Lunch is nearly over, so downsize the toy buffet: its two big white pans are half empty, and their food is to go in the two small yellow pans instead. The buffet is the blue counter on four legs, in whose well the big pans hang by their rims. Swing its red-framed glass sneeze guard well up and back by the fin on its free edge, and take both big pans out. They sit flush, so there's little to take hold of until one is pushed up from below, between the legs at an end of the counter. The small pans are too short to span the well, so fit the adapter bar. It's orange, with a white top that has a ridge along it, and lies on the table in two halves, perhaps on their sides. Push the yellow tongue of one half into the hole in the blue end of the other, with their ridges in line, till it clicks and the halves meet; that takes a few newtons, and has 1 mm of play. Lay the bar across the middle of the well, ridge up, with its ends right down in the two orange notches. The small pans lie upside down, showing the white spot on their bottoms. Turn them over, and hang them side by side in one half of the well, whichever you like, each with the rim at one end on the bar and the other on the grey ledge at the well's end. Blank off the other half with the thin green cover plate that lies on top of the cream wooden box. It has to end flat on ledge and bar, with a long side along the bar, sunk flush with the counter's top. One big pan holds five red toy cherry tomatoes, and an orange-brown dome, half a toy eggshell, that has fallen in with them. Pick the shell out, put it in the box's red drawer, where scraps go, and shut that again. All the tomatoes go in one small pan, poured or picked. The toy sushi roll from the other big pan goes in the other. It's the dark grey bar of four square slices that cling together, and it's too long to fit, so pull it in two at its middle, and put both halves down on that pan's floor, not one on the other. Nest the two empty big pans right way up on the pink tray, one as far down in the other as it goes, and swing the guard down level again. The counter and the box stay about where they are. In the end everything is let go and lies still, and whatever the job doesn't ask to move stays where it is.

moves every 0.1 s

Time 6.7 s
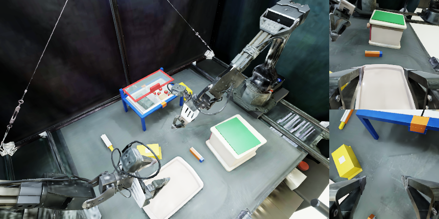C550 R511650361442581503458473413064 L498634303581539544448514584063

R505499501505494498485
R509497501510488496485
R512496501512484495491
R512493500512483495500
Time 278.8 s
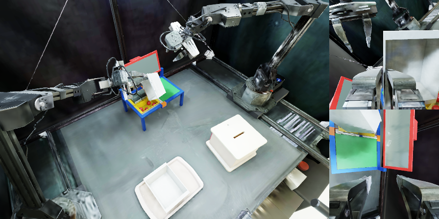C550 R506605417447582522556553437045 L482614393591511539477433571002

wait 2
L502495499497500505499
L502488499494500509499
L503477499494500512499
L505469499496501513499
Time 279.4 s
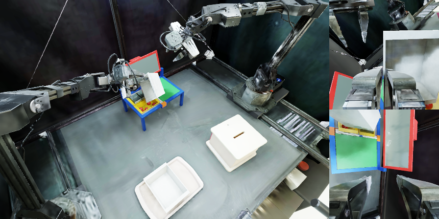C550 R506605417447582522556553437045 L482613393589524538483440578002

L510475486499504515499
L513483472501506517499
L513487474502506513499
L512491470501506514499
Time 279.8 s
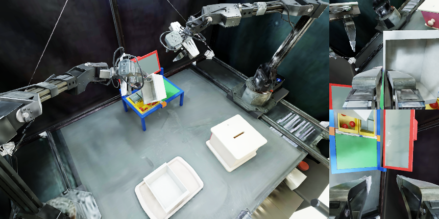C550 R506605417447582522556553437045 L486610385586541531499441581002

L512495466500507515499
L511494471501506512499
L512497469500506513499
L511499466499506515499
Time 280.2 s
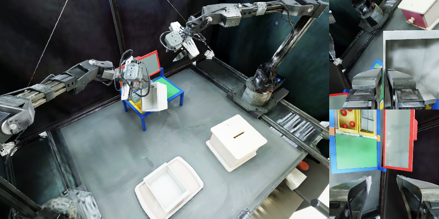C550 R506605417447582522556553437045 L489610374580555524514445582002

L509498472501506512499
L511501470501507513499
L511505468500506515499
L509503473500505512499
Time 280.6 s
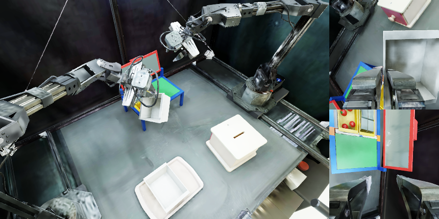C550 R506605417447582522556553437045 L493612364571568517529450582002

L511505471500507513499
L510509469499507515499
L508507475500506512499
L510508472500507513499
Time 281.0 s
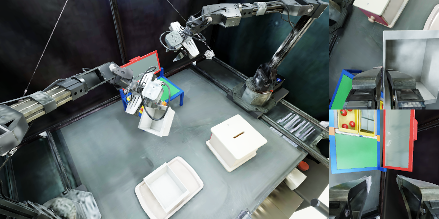C550 R506605417447582522556553437045 L496616353560579509542459581002

L510510470500507514499
L508509475501506512499
L511509472501507512499
L509511470500507514499
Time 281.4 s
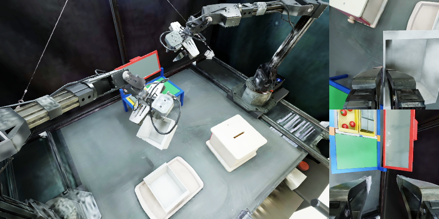C550 R506605417447582522556553437045 L499621344547588503554469578002

L508509476500506512499
L510510474500507513499
L511513472499507514499
L511510477500506512499
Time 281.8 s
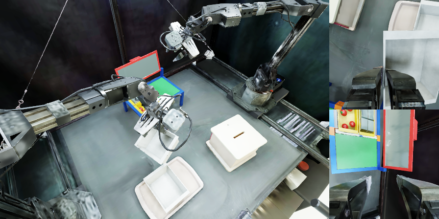C550 R506605417447582522556553437045 L501626333532595497563481575002

L513510475500507512499
L513512474500507514499
L511510479500506511499
L513510476500508512499
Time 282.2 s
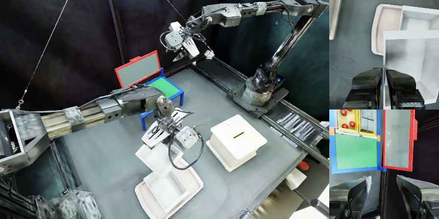C550 R506605417447582522556553437045 L505630323516598493570494571002

L513512474500508514499
L511510479500506511499
L513509476500507510499
L512510478500506511499
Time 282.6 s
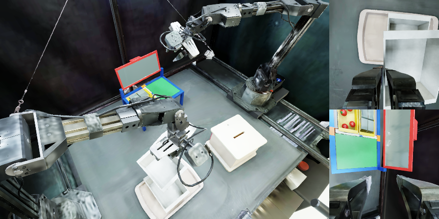C550 R506605417447582522556553437045 L507635314500599490575507566002

L512509479499506511499
L510505485500505507499
L508507492501504503499
L507509496501503502499
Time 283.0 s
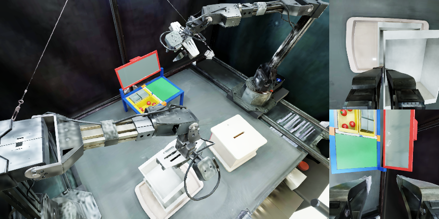C550 R506605417447582522556553437045 L509638308489599488577516562002

L507510497
L506509496501502501499
L506507497501502501499
L505508497
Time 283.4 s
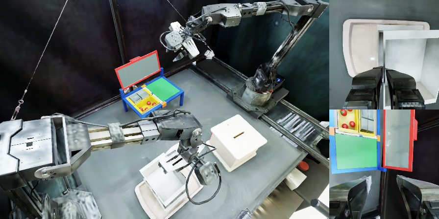C550 R506605417447582522556553437045 L510641307487598487577518561002

L505507497501502501499
L505507498501502501499
L505506498
L504504499
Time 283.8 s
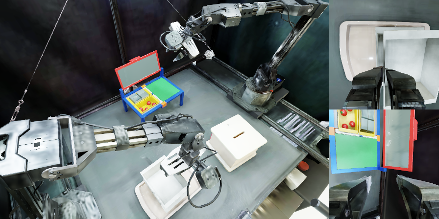C550 R506605417447582522556553437045 L510644306485598487577520560002

L505500501
L504500501
L503500501
L504499502
L504500502
L504499502
L504499502
L503499501
L503499501
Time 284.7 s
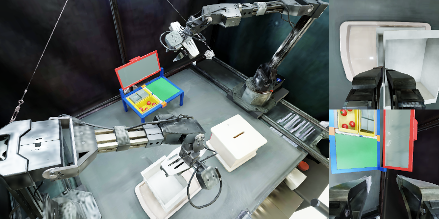C550 R506605417447582522556553437045 L510644306485598488577520560002

L503499500
L502499501
L502499501
L503499500
L503499500
L503499500
L502499501
L502499501
L502499501
L502499501
L502499501
L502499501
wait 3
R485500500500500500518 L502504500
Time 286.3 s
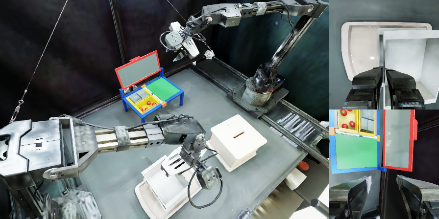C550 R505605417447582522556553437048 L511644306485598488578519560002

R470499501500500500518 L502508501
R464499501500500500511 L502509501
R461499501 L500511500
R459498502 L499514500
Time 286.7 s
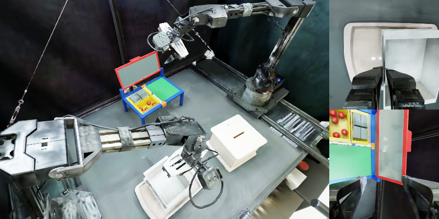C550 R494606417447582522557553437062 L512647306486598489578518560002

R462498502 L497515499
R467497503 L497513499
R472497503 L496513499
R476497504 L495514498
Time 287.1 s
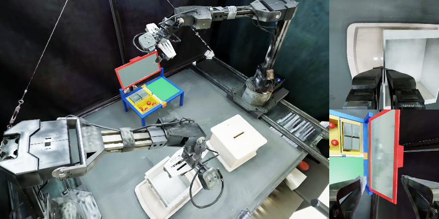C550 R482606416448582522557553437062 L514648307488599490578515561002

R480496504 L493515497498500503499
R484496505 L493515496498500503499
R487495505 L493515497498500503499
R489496505 L492516496498500504499
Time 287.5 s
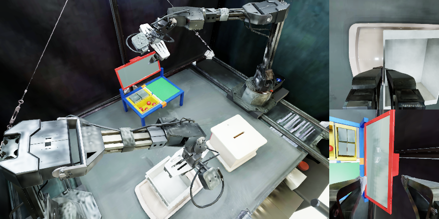C550 R477607416448582522557553437062 L514649308489599491578514561002

R493495506 L491515496498500504499
R496495506 L491518496498500504499
R499495506 L491521496498500504499
R499495505 L490524495497500505499
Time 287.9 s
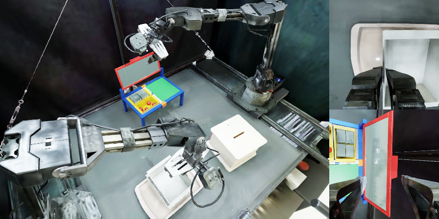C550 R476607416448582522557553437062 L515649308491599491578513561002

R499495506 L489524494497500505499
R499495506 L488523494497500506498
R499495505 L487522493497500506498
R499495506 L486522492496500507498
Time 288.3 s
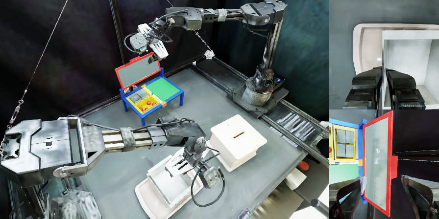C550 R476606416448582522557553437062 L515649308492599492578512561003

R499495506 L486522492496500507498
R500496504 L486522492496500507498
R500497502 L486522492496500507498
R500497500 L486522492497500507499
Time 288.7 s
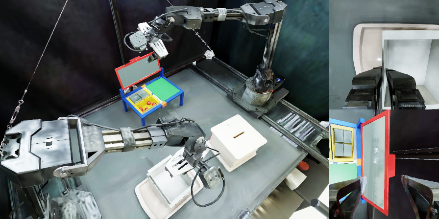C550 R476606417447582522557553437062 L516649309492599492578512561002

R500498500 L486522493497500507498
L486522492496500507498
R500498500 L486522492496500507499
L486522492496500507499
L486522492496500507499
L486522492496500507499
L486521492497500507499
L486521492497500507499
L485517492497500507499
L485513492496500507499
L485510491496500507499
L486506491497500506499
L489500493498500505498
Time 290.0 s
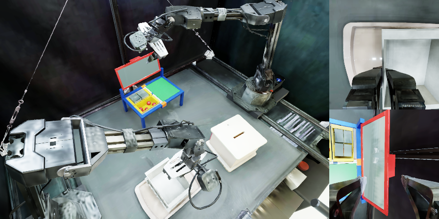C550 R476606417447582522557553437062 L513652307486598489578518560003

L493492496
L495489498
L497486499
L500482499
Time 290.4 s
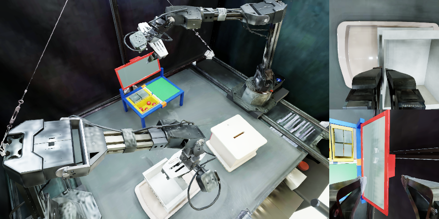C550 R476606417447582522557553437062 L511650306483598488577521560003

L500482499
L500485500
L501489500
L501493500
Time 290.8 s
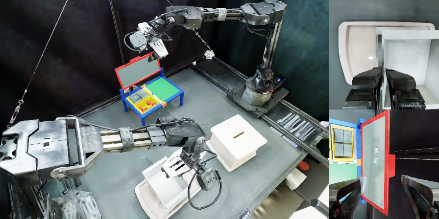C550 R476606417447582522557553437062 L511647306483598488577521560003

L501493500
L501493500
L501493500
L501493500
L501493500
L500495500
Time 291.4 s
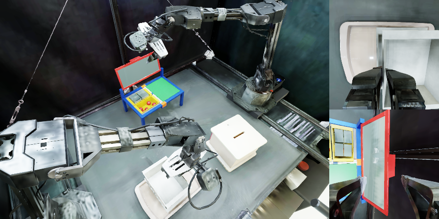C550 R476606417447582522557553437062 L511646306484598488577520560003

L500497500
hold
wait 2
R493511503 L500504501
R487521505 L501507501499500499498
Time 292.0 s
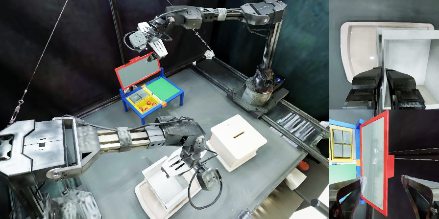C550 R475606417446582522556554437062 L511646306485598488577519560003

R489521505 L500507500
R488523505 L499510500
R488524505 L498512500
R488523505 L496514499
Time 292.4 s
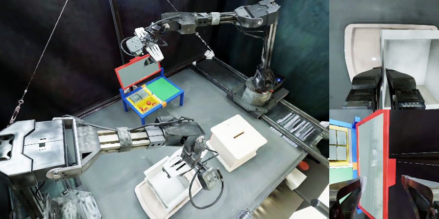C550 R471612419446582522556554437062 L513647306488599489578517561003

R492516503 L497514501
R496510501 L498514501499500501498
R498507500 L497515501501500499499
R498506499 L496517500502500497498
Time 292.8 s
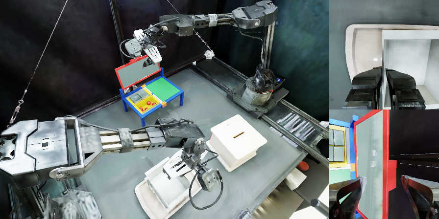C550 R470614420446582522556554437062 L513650306489599490578515561002

R499506500 L495516499502500497499
R499507499 L495513500502500497498
R499507500 L496510499502501498498
R499507500 L496510499
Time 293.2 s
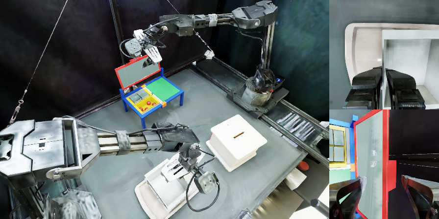C550 R470614420446581522556554437062 L513653306493599493578510561002

R499507500 L496511498501501500499
R499507500 L496510499
R499506500 L496508499
R499507500 L496506499
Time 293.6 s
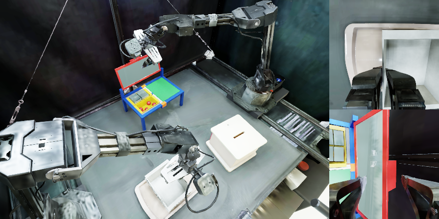C550 R470614420446581522556554437062 L513654307494600494579508561002

R499507500 L496505499
R499507500 L496505499
R499505500 L497504499
R499503499 L497504499
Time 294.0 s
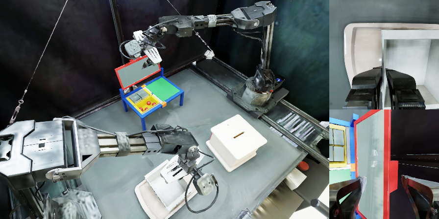C550 R470615420447582522556553437062 L512655306494600494579508561002

R499502499 L497504499
L497504499
L497504499
L497504499
L497504499
L498503500
L499503500
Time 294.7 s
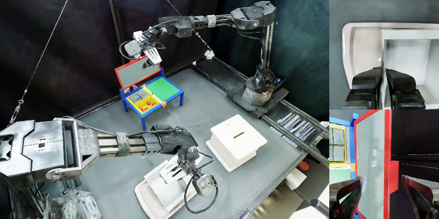C550 R469615420447582522556553437062 L512655306494600494579509561002

L499502499
L499502500
L499502500
L499502500
L499502500
L499502500
L499502500
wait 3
R509501489504500504500 L499501500500499500514
R518500479508500508500 L500501500500500500512
R524497468512497512491 L499500500500500500509
R527495462513495513491
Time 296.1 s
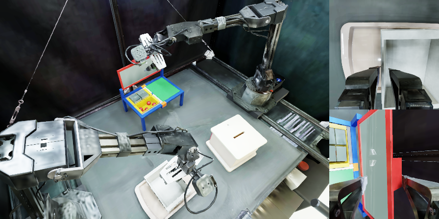C550 R474614416439573531548565440058 L512656306493600493579510561013

R526505462513494513487 L501484501
R524515463513493512491 L503469502
R517515472510493507494 L504468503
R514518478509493506493 L497463500501499497540
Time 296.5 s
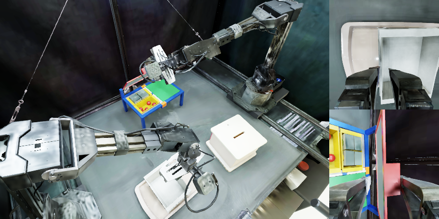C550 R481618404428560535540577450046 L511650306491599492579512560020

R513517483509494508494 L488461496501500497540
R512518485509495508500 L486462495501500497533
R510518485510495506500 L479466493501499498514
R508519489510496506500 L474469490501499498505
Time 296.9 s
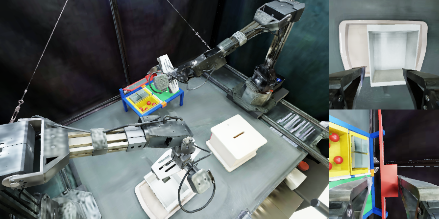C550 R484622400421549536532584457041 L505639303492599493579510560059

R507524491510496505500 L470468489
R506519494508497503500 L479477492
R505519495508498502500 L489487497
R504520496508499503500 L497495500
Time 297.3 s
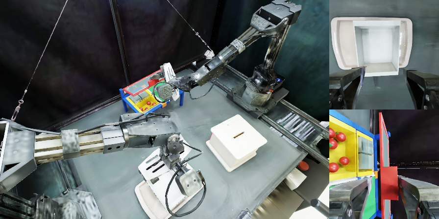C550 R485627398417541538528589464041 L499633301493600493579510560060

R504523497512499506500 L499496500
R504524498515499508500 L499496501
R504517499511499506500 L499497501
R504509499507499502500 L500497501
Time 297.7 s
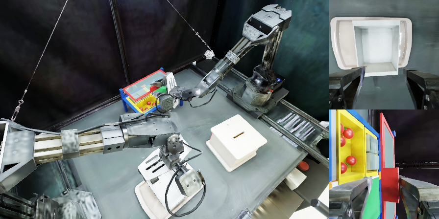C550 R485633397414529542520595474041 L499633301493600493579510560060

R505498500499499496507 L500497501
R506491500494499492507 L500497501
R518484496494500494505 L499497501
R528480492497501499500 L499497501
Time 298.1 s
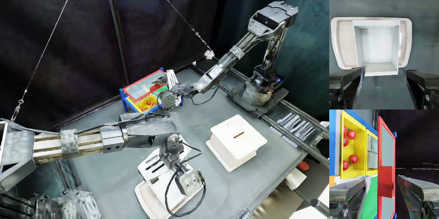C550 R488630396416537540526592470048 L499633301493600493579509560060

R530485492 L499498501
R535487491501499499512 L500498501
R537487497502500499512 L500498501
R537487501502500499507 L500498501
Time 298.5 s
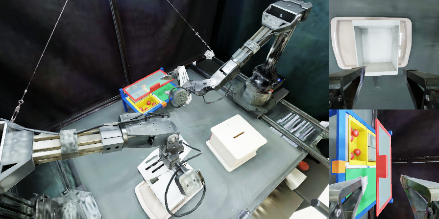C550 R499624393416537539526591469059 L499633301493600493579509560060

R526494501 L500498501
R522495503 L500498501
R521497504 L500498501
R520496503
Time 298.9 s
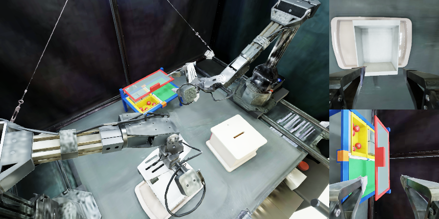C550 R506621393416537539526591469060 L499632301493600493579509561060

R518498503
R515499503
R513500503
R512501503
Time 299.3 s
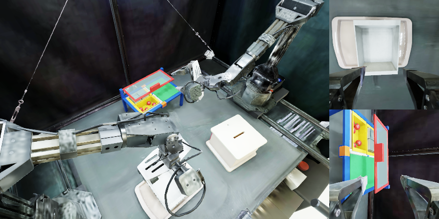C550 R510619394416537539526591469060 L499632301494600494579509561060

R512501502
R512501502
R510501502
R507503502
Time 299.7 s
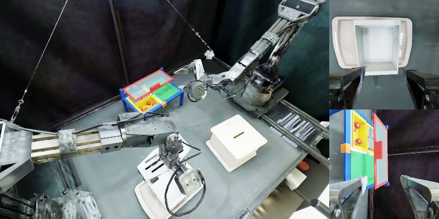C550 R512618394416537539525591468060 L499632301494600494579509561060

R505504502
R504505502
R504505502
R504505502
R503504501
R503503501
R503503501
R503504501
R503504501
R503504501
R503504501
R503504501
R503504501
R502504501
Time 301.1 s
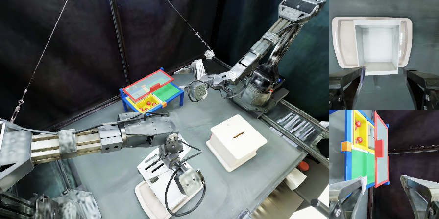C550 R513619394416537539526592469060 L499632301494600494579509561060

R501503500
hold
R500502501
hold
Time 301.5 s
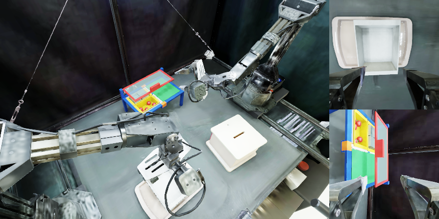C550 R513619394416537539526592470060 L499632301494600494579509561060

R500502501
hold
hold
R501502501
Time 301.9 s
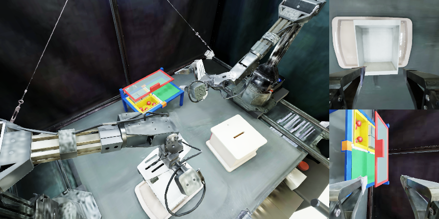C550 R513619394416537539526592470060 L499632301494600494579509561060

hold
hold
hold
hold
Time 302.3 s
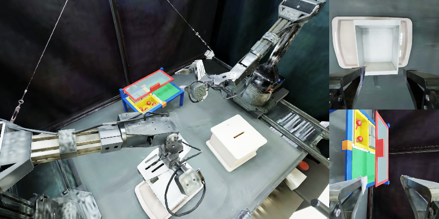C550 R513619394416537539526592470060 L499632301494600494579509561060

done
